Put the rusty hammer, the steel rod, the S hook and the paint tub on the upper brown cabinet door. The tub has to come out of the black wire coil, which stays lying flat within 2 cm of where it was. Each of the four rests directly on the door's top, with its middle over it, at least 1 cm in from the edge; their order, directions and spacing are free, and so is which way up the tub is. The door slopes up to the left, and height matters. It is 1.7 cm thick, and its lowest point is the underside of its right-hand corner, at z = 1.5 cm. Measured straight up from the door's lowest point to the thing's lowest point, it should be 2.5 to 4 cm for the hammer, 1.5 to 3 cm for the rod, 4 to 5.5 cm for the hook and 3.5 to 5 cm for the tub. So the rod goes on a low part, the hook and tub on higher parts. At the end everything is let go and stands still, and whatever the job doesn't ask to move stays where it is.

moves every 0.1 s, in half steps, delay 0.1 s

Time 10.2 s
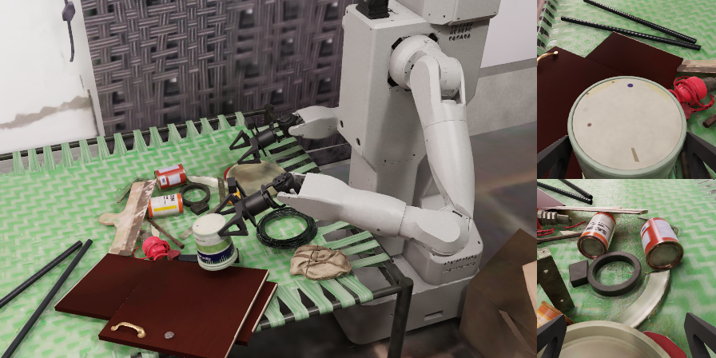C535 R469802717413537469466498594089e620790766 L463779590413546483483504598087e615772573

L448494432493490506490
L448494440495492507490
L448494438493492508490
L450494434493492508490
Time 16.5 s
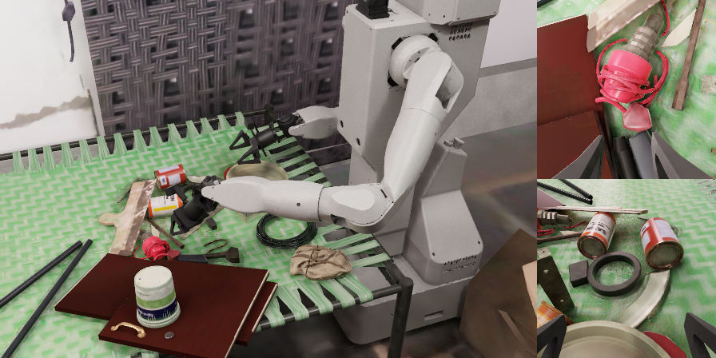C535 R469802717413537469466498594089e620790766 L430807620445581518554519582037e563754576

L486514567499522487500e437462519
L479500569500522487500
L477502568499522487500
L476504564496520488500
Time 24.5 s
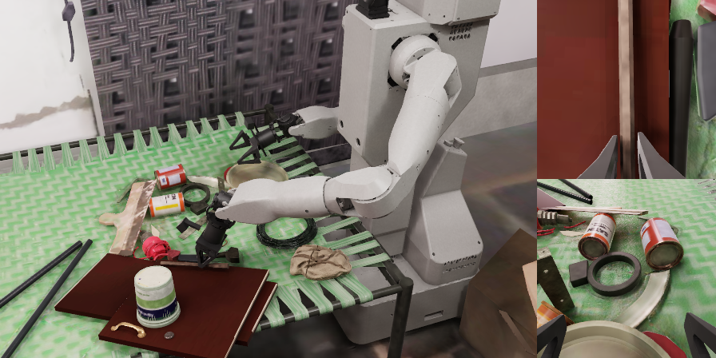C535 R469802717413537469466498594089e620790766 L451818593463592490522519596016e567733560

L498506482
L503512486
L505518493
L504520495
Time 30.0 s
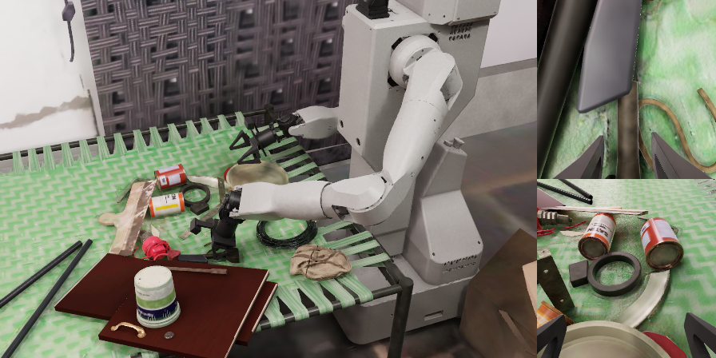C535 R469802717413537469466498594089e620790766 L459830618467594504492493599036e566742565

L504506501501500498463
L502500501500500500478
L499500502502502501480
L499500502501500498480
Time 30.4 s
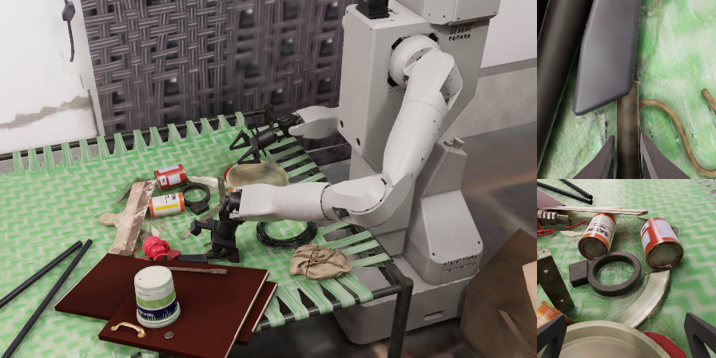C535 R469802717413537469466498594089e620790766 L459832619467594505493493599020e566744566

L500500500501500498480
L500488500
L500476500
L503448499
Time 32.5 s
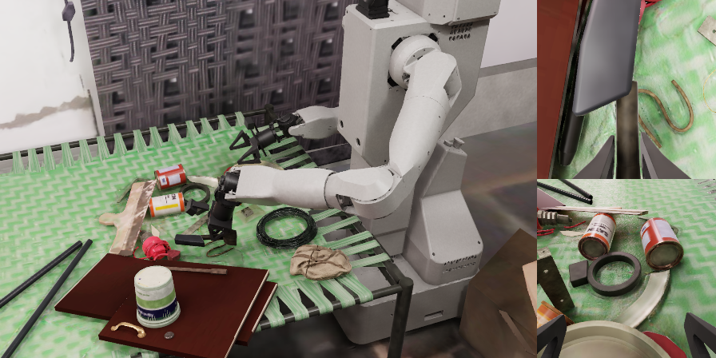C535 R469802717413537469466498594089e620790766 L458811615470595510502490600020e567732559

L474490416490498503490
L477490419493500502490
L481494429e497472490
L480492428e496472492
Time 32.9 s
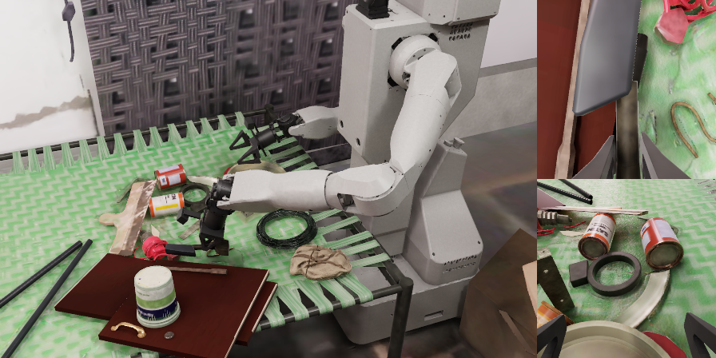C535 R469802717413537469466498594089e620790766 L453810600469595506502495600020e567729558

L473486422495498502490
L471482423492498504490
L476492421493498502490
L481504425
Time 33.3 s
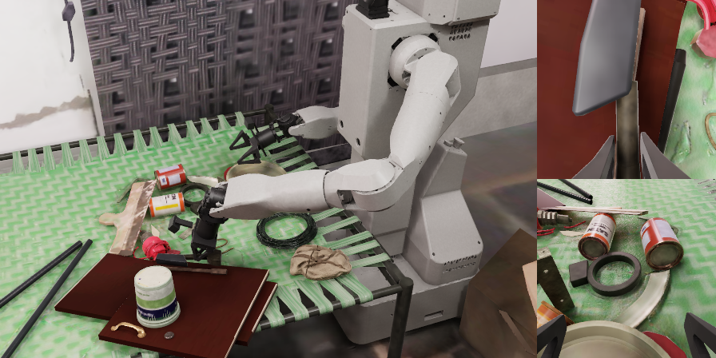C535 R469802717413537469466498594089e620790766 L448808587467594503502497600020e566726557

L483508430494498500490
L487520448
L490528475
L492532493
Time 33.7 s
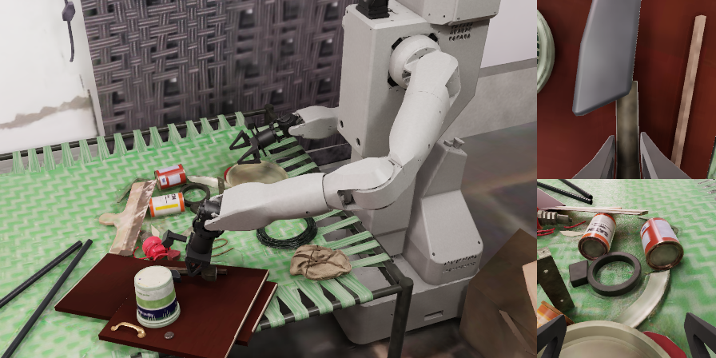C535 R469802717413537469466498594089e620790766 L446811576467594500501500600020e565725558

L496532494
L499526491
L499520485
L499514487
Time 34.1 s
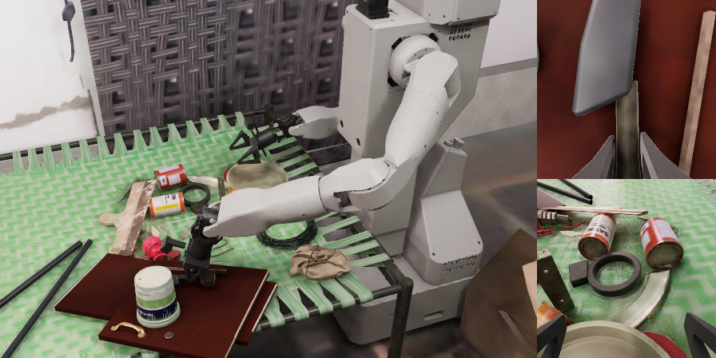C535 R469802717413537469466498594089e620790766 L445816576467595501502499600020e563727559

L500514489
L500516496
L500518496
L501516496e502518507
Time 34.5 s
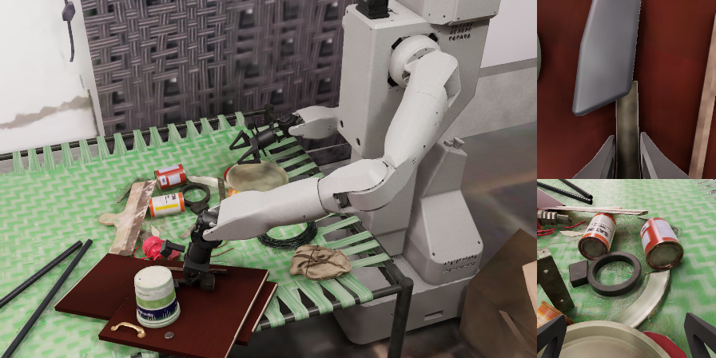C535 R469802717413537469466498594089e620790766 L445818575467594501501500600020e563728560

L502510494500500500514e503516503
L508512496501500498514
L506510496501500498513
L507510494
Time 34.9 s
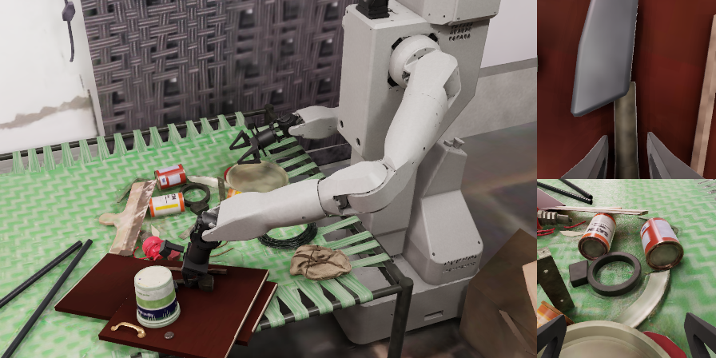C535 R469802717413537469466498594089e620790766 L444818575466594501502499600031e563729560

L509512493
L508512495
L506508496
L503504497
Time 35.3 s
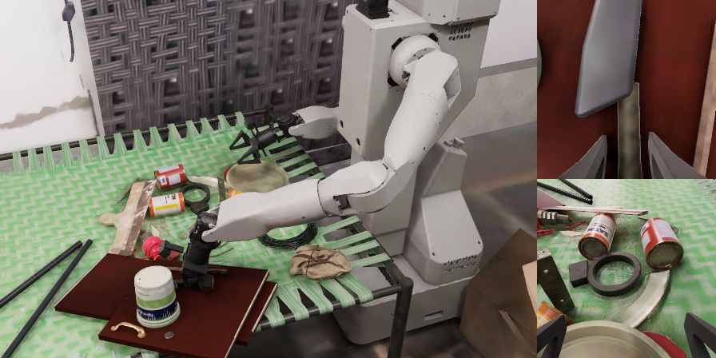C535 R469802717413537469466498594089e620790766 L443818574466594501502499600032e563729560

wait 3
L508482501
L515462501
L529438515498494499540
L531418520496488500540
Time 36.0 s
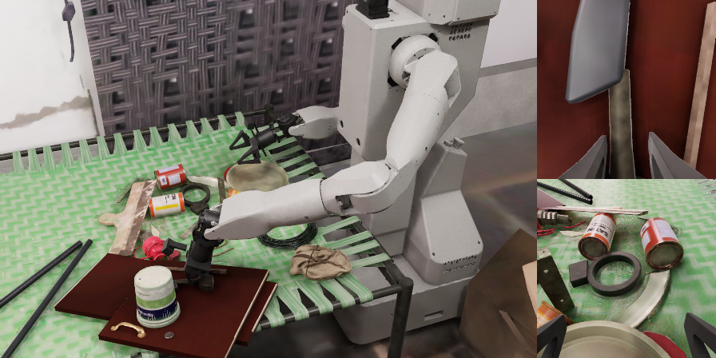C535 R469802717413537469466498594089e620790766 L447816576468595500501500600040e565729559

L527450548499490502540
L521496565499492502523
L520524578500492500511
L526536591501494496500e487514512
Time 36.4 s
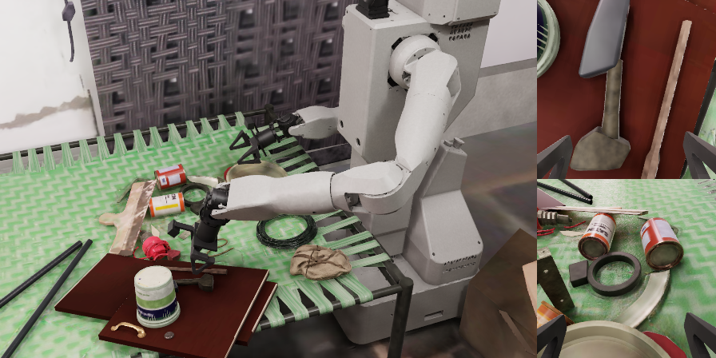C535 R469802717413537469466498594089e620790766 L451807584466594494491503600088e569728556

L521526589501494498500e482510515
L511512579498494499500
L508504577497492501500
L511510579497492501500
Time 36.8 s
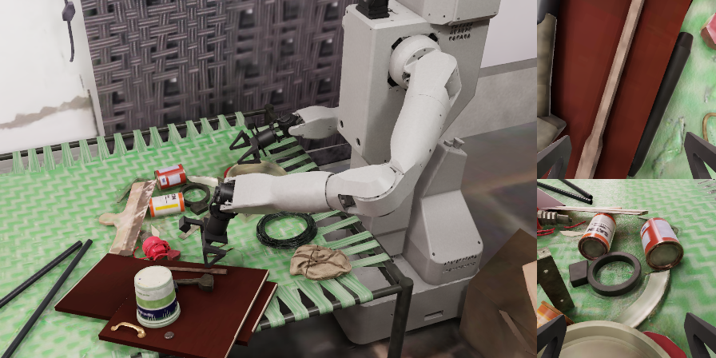C535 R469802717413537469466498594089e620790766 L455812597468594491486505599088e567731559

L517520585500494500500
L520522584500494500500
L519522582500492500500
L518520579501492498500
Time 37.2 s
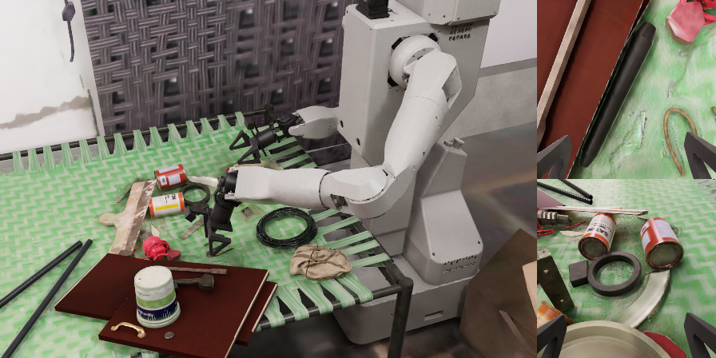C535 R469802717413537469466498594089e620790766 L457814611467594487479506598088e563734563

L516524578499492497500
L510522570498494499500
L494502556497494503500
L486492548496496505500
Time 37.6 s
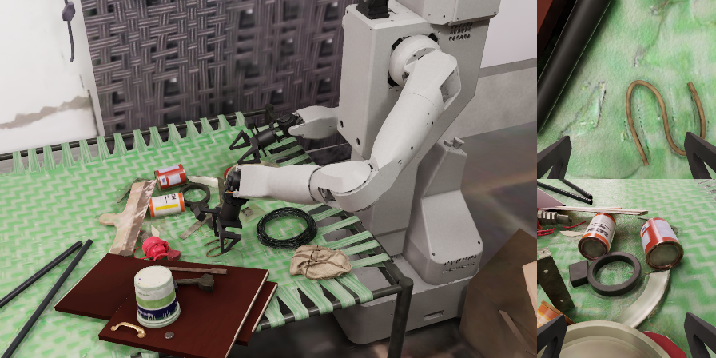C535 R469802717413537469466498594089e620790766 L463823624471594485473508596088e556733567

L489490530
L491502514
L497518503
L500524496
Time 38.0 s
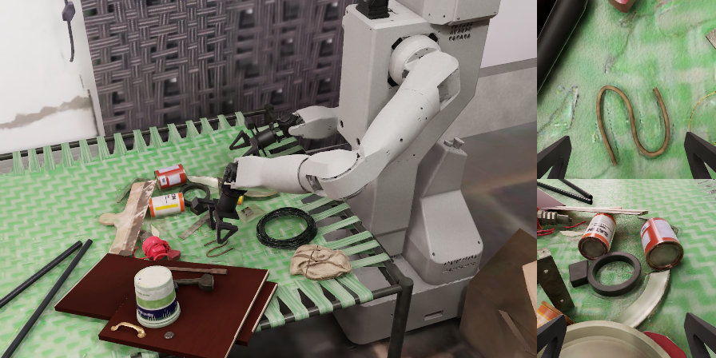C535 R469802717413537469466498594089e620790766 L459822630468593483472508596088e549729571

L500522500e512536507
L499518502e514538507
L505524504
L507524498
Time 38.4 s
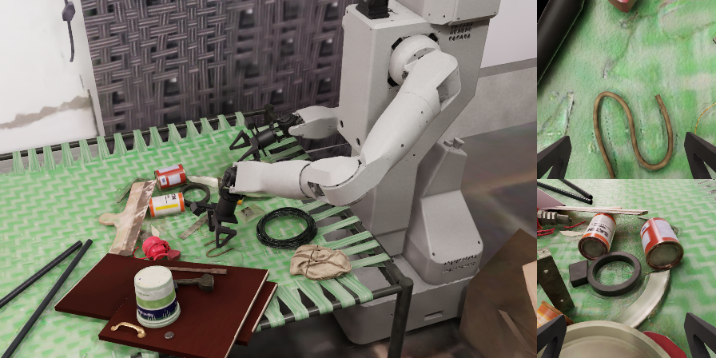C535 R469802717413537469466498594089e620790766 L459825630468593483472507596088e550734572

L496514499
L496504505e504516506
L498500506e505514504
L505504504
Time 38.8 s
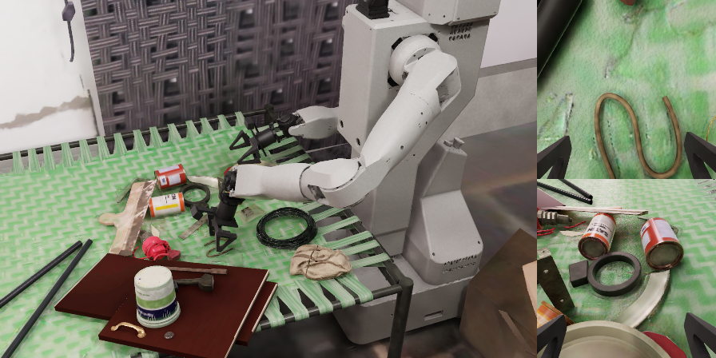C535 R469802717413537469466498594089e620790766 L458827629468593483472508596088e551735572

L506504500
hold
hold
hold
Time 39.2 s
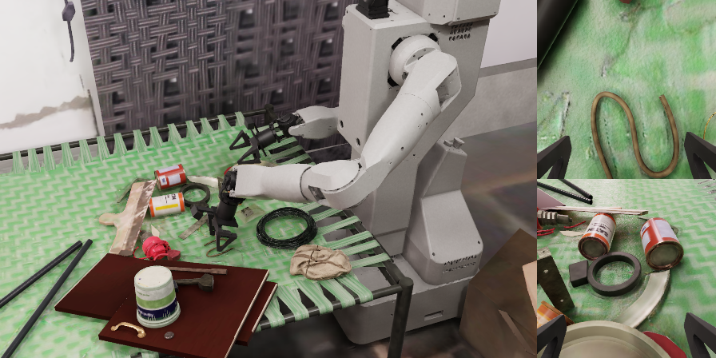C535 R469802717413537469466498594089e620790766 L459828630469593483472508596088e551737573

hold
L497510503
L493520506
L493520506e510536512
L497518508e517542513
L503524503
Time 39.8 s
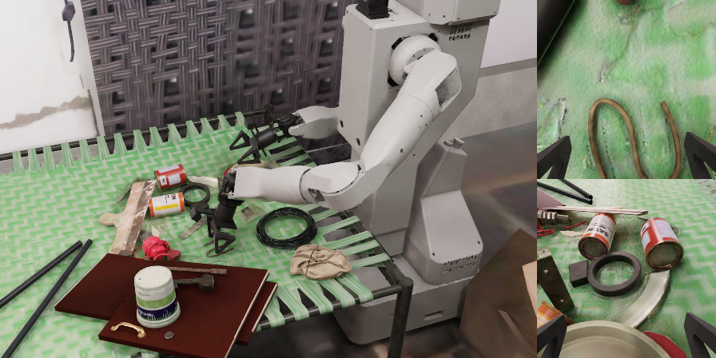C535 R469802717413537469466498594089e620790766 L457830631468593483472507596088e552740574

L503526497
L495516496e515532510
L491512501e517536513
L501520503
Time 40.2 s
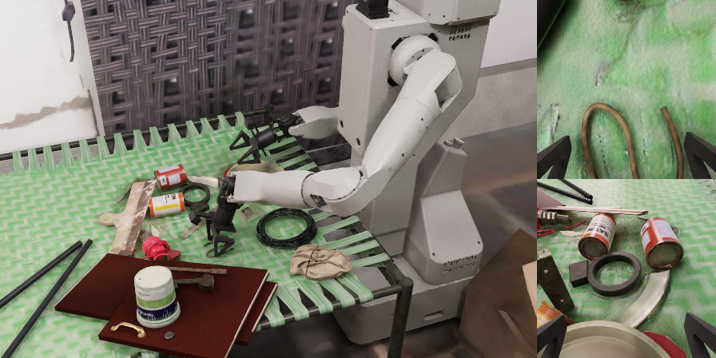C535 R469802717413537469466498594089e620790766 L455832629468593483471507596088e553744576

L508520501
L506510502
hold
hold
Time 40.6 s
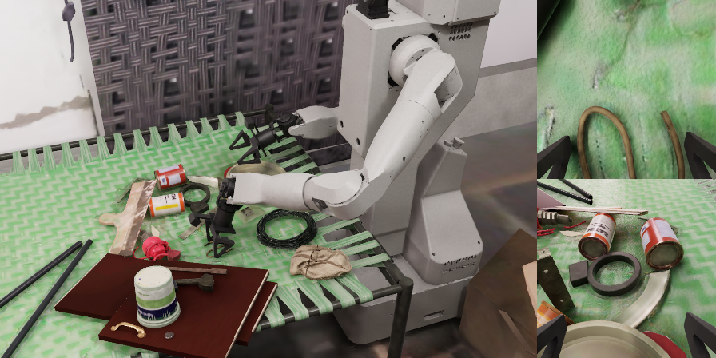C535 R469802717413537469466498594089e620790766 L456834629469593483471508595088e554747576

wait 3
L501504503502498501460
L500506500502498501460
L502494501502500501460
L501482503502500501460
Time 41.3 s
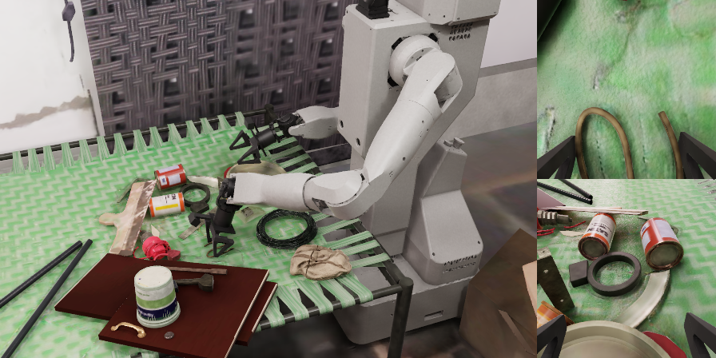C535 R469802717413537469466498594089e620790766 L456834629468593482471508595079e554745576

L502448501502500501460
L500418500
L488382481499508502490e482396455
L481360465498516506490e505408446
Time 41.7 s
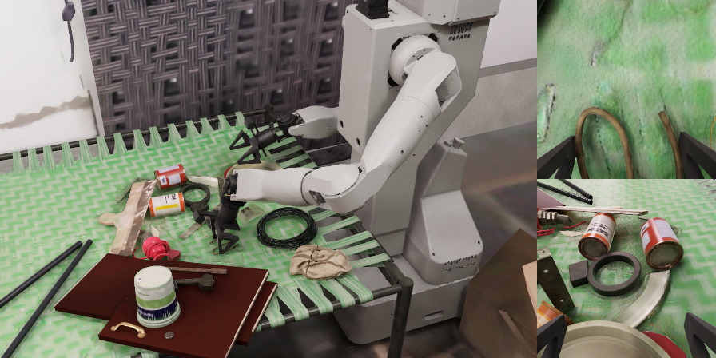C535 R469802717413537469466498594089e620790766 L460828631471594484474508596079e552737572

L482396468500512506490e513442460
L490454475
L502502490
L512514509
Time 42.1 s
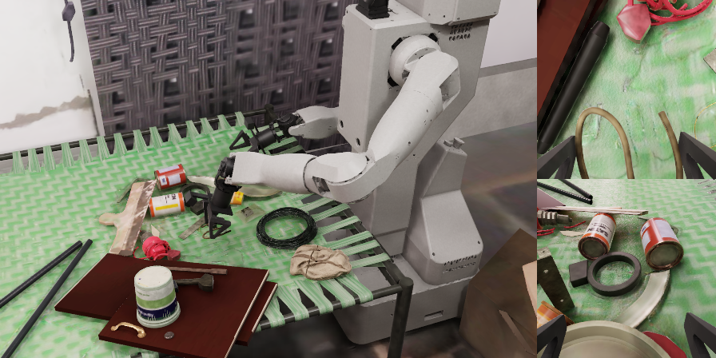C535 R469802717413537469466498594089e620790766 L457813624467593485477508597079e553728567

L503502510
L498494506
L495492502
L497492503
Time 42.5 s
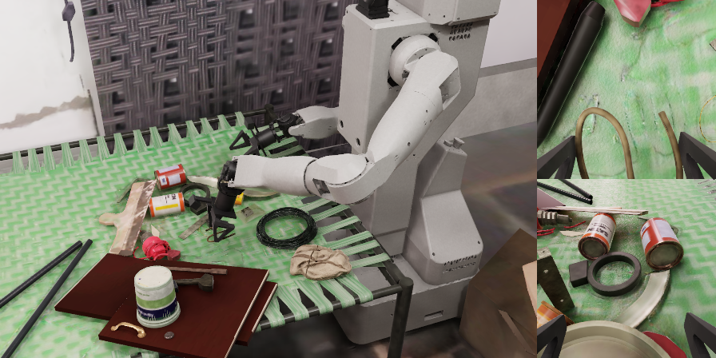C535 R469802717413537469466498594089e620790766 L458815625468594485478508597079e553729567

L497496501
hold
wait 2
L506476460498506499490
L515452420496514499490
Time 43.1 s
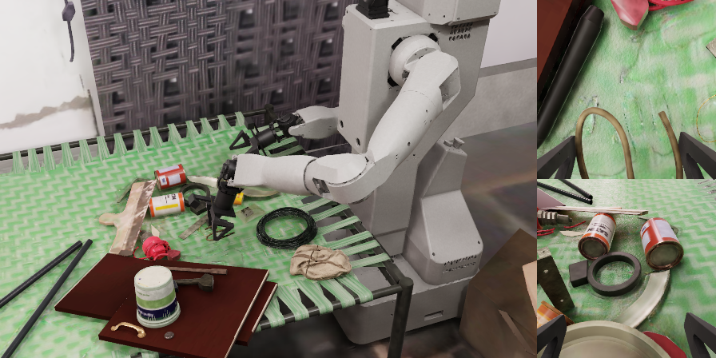C535 R469802717413537469466498594089e620790766 L458814626468594486480507598079e554728566

L513448396496514500490e573492446
L506462385493508502490e574508455
L519488409496508499490
L531516450498506495490
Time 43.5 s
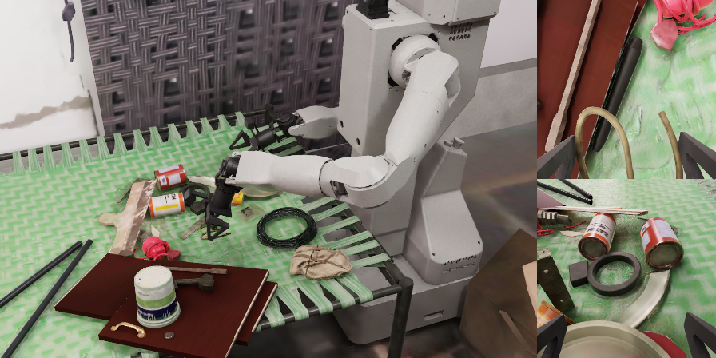C535 R469802717413537469466498594089e620790766 L457802609465593487489509599079e564725558

L522508453499508497490
L513498443498512499490
L514494422496510499490
L511494429e539498482
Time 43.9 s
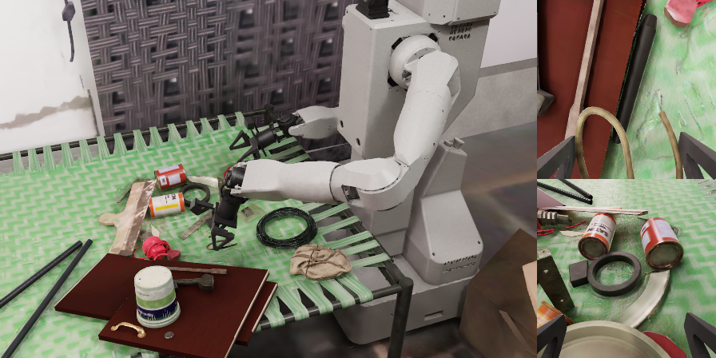C535 R469802717413537469466498594089e620790766 L462804602466594491498509600079e570724555

L510498431496504500490e538502484
L517508432498510499490
L522510423499510497490
L516506433
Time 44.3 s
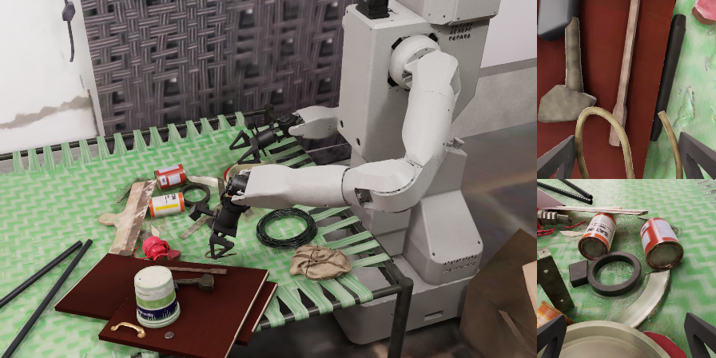C535 R469802717413537469466498594089e620790766 L463803590465593493505509599079e577722551

L512498428494504500490
L512498428496510499490
L510494421496510499490e533492487
L508496437e527500491
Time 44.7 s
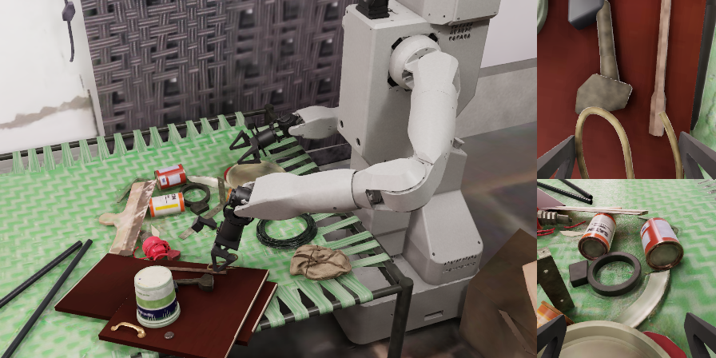C535 R469802717413537469466498594089e620790766 L465803578465594494511511599079e582720548

L515504431496502500490
L519510432498510499490
L520508422496512499490
L509496435
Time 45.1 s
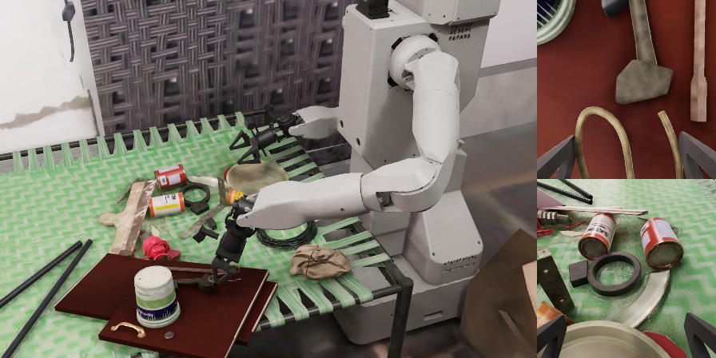C535 R469802717413537469466498594089e620790766 L468804567466594495518512598079e587719547

L504510448e515512499
L502528467e507524505
L511548481
L519552484500502494490
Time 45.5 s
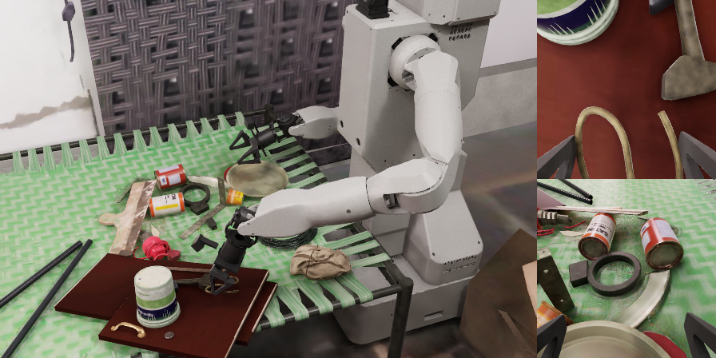C535 R469802717413537469466498594089e620790766 L467804556463593493518514597079e589719546

L511536483
L500520483
L498512489e505518504
L500514494e505520504
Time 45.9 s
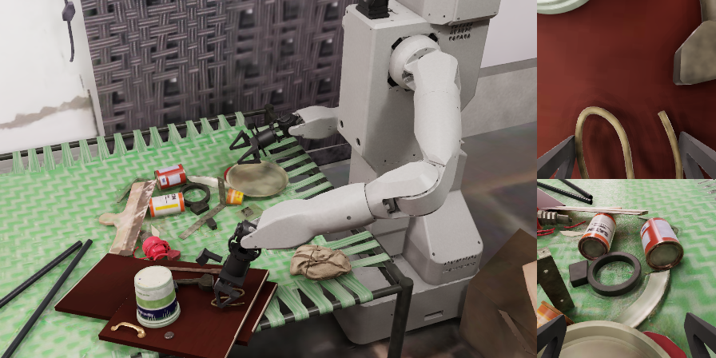C535 R469802717413537469466498594089e620790766 L470811554465594494519514597079e589721547

L508524496
L511532498
L510528497
L503514497500502500514
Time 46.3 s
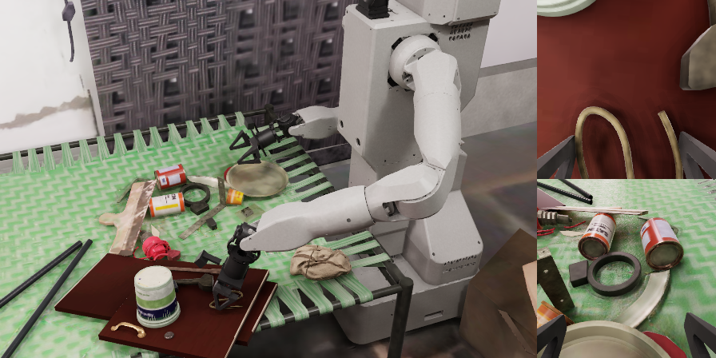C535 R469802717413537469466498594089e620790766 L469814553465593494519513597079e589723547

L503508499500502500512
L501504496498500499511
L502502494
L502502494
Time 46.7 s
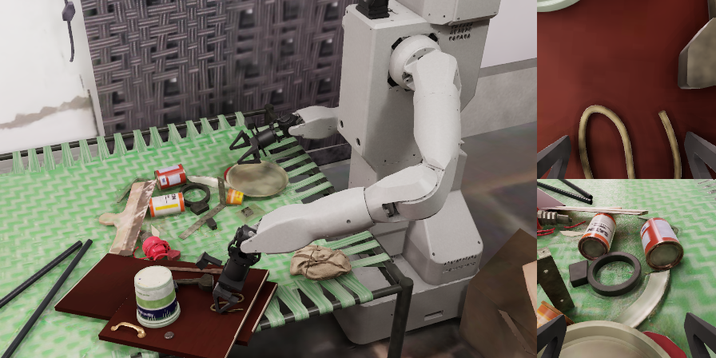C535 R469802717413537469466498594089e620790766 L469815554465594495520513597088e589724548

L502502494
L501502496
L501502496
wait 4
L521458501
L541414505
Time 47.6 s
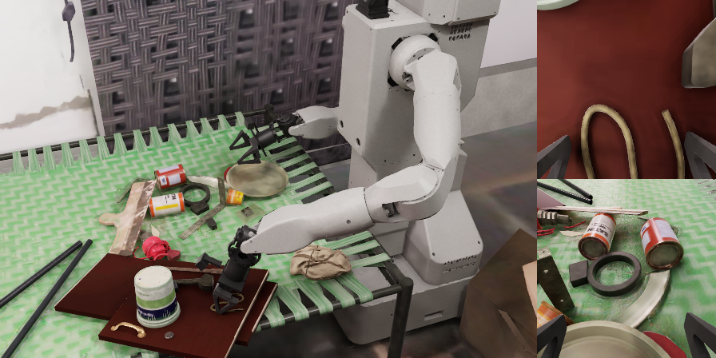C535 R469802717413537469466498594089e620790766 L471814554466594493520514597088e592722546

L564392500
L572388480
L583402477
L588410488
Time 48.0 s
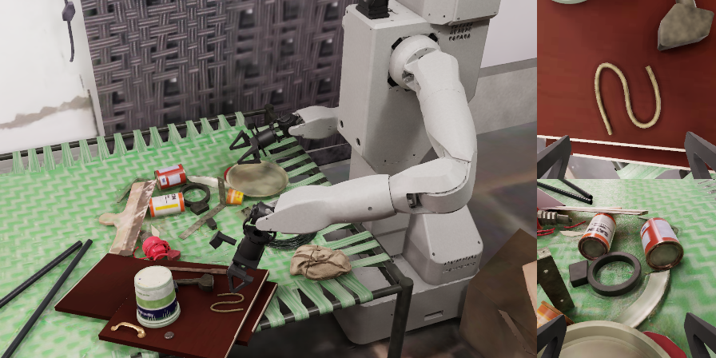C535 R469802717413537469466498594089e620790766 L483793554465593493520514597088e604714543

L553444496
L524466498e527474495
L500472504
L494486504
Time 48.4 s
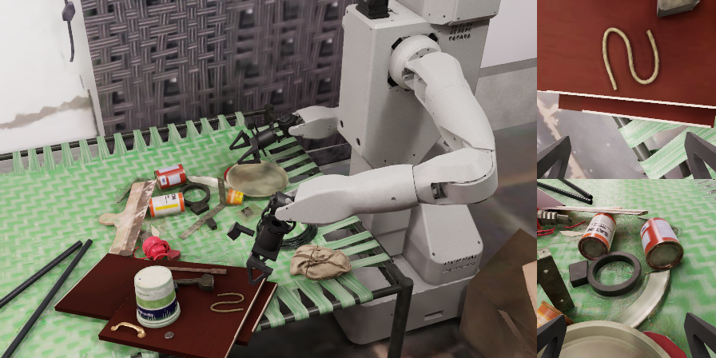C535 R469802717413537469466498594089e620790766 L491788552466594493519514597088e613708541

L500498504
L500498504
L500500504
L500500504
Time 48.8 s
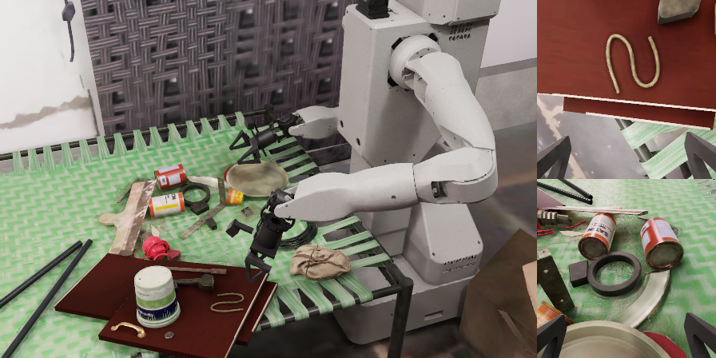C535 R469802717413537469466498594089e620790766 L491786552465594493519514597088e613708541

hold
hold
hold
hold
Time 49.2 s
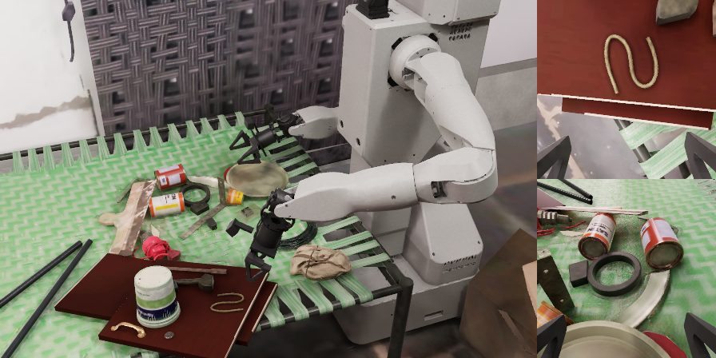C535 R469802717413537469466498594089e620790766 L491786553465594493519514597088e613708541

hold
hold
hold
hold
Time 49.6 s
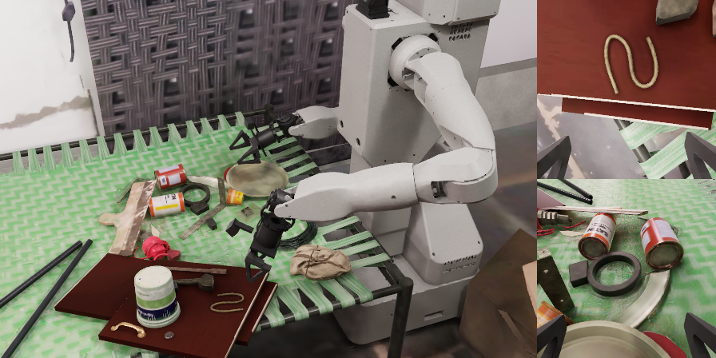C535 R469802717413537469466498594089e620790766 L491786553465594494519514597088e613708541

hold
hold
hold
hold
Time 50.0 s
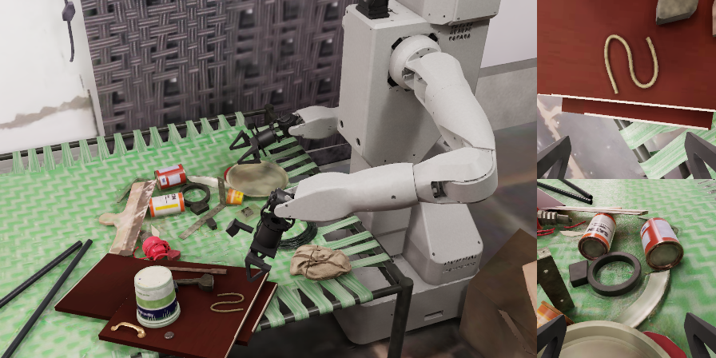C535 R469802717413537469466498594089e620790766 L491786553465594494519514597088e613708541

done
